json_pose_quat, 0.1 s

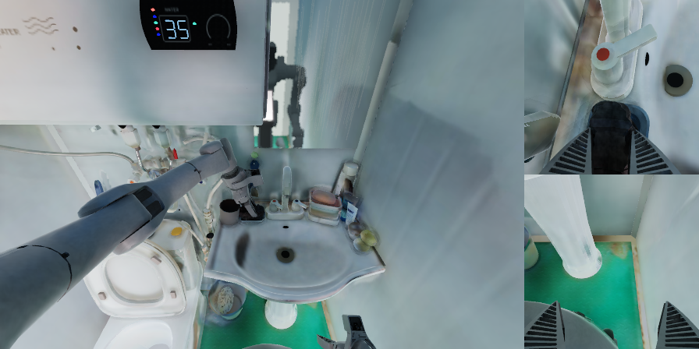R 299 -242 -103, 49 -2 -87, -2 -100 1, 119. L 666 53 164, 18 -31 -93, -98 -14 -14, 43. Base. Camera 46 25 744, 84 -1 -54, -1 -100 0
{"right": {"position": [0.299, -0.242, -0.103], "rotation": [0.007, 0.968, -0.009, 0.252], "gripper": 0.119}, "left": {"position": [0.666, 0.053, 0.164], "rotation": [0.058, 0.736, -0.652, 0.172], "gripper": 0.043}, "base": [0.000, 0.000, 0.000]}

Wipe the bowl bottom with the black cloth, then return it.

{"right": {"rotation": [0.008, 0.968, -0.008, 0.252]}, "left": {"position": [0.668, 0.051, 0.169], "rotation": [0.046, 0.738, -0.648, 0.183], "gripper": 0.039}}
